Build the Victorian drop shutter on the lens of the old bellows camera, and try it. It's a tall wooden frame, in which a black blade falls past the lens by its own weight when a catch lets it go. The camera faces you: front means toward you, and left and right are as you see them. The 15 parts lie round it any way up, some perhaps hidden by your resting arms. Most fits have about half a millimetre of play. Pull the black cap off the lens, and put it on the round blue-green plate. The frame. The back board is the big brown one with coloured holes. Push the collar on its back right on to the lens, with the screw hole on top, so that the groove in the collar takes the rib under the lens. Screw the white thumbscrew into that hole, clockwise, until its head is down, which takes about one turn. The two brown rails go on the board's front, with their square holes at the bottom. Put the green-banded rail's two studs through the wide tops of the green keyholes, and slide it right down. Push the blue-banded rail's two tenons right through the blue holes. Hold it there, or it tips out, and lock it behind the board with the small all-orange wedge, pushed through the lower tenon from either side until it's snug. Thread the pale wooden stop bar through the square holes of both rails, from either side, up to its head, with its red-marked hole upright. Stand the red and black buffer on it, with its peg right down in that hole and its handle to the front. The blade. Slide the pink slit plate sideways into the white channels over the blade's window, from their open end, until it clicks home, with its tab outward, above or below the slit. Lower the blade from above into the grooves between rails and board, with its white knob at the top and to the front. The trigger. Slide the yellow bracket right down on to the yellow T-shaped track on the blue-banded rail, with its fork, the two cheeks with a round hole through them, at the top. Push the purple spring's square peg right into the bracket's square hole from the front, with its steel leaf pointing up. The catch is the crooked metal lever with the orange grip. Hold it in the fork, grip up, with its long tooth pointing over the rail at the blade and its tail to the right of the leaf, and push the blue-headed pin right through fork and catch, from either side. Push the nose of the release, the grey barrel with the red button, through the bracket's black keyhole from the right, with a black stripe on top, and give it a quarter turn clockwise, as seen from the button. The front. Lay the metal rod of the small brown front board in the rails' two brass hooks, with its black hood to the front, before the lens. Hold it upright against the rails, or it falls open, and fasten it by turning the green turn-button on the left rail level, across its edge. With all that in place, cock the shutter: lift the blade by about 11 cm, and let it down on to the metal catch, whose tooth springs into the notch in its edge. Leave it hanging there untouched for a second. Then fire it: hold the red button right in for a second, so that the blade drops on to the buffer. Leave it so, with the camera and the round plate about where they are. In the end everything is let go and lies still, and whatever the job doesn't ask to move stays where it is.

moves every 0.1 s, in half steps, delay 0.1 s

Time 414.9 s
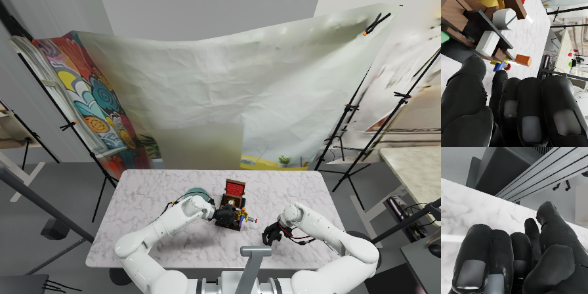C547 R567789341427516434506405470011e637710303 L513765372512586550597501476025e409725314

R515510533488536502500
R514512535488536502500
R512512542488536502500
R514514546489536504500
R508514548489536504500
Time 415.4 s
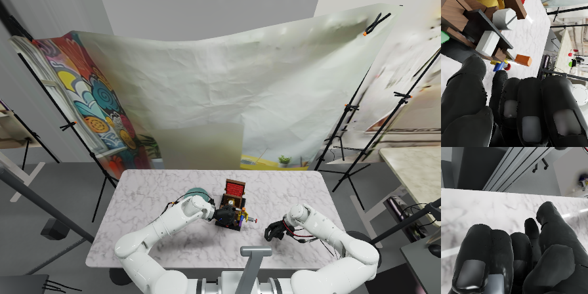C547 R569791350409506459502402480010e637712303 L513765372512586550597501476025e409725314

R508514548487536505500
R506514549487534505500
R509516550489534504500
R507514551489536504500
R506514549487536505500
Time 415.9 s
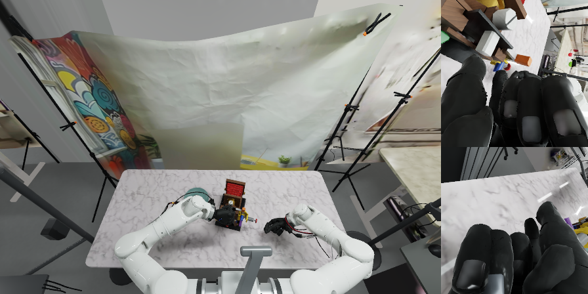C547 R569793362401497490504401491010e636715304 L513765372512586550597501476025e409725314

R505514547487534505500
R505514545487534505500
R505510528493520503500
R502510523494518502500
R501508530493524503500
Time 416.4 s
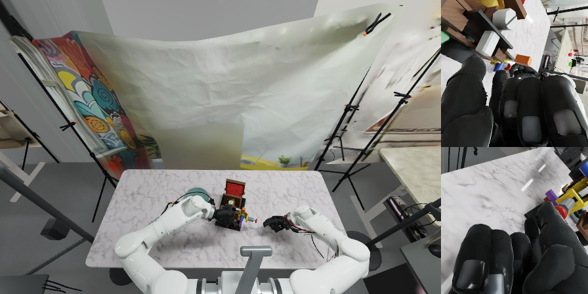C547 R569795372402492515508400499010e635718305 L513765372512586550597501476025e409725314

R501508525492522501500
R493504516494514500500
R488502507496506501500
R484500504498504501500
R487500505498506501500
